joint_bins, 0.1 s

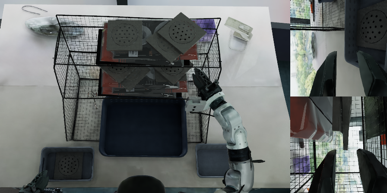R joints -53 -57 8 10 -16 -13 32, 435 -162 301, 87 49 -5, 8 -4 100, 29. L joints 36 48 56 9 -2 -68 -53, 152 325 120, 80 -37 -47, -50 1 -86, 25. Camera -1 4 1147, 39 -1 -92, -1 -100 1

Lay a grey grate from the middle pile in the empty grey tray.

128 128 128 128 128 128 128 86 128 128 128 127 128 128 128 79
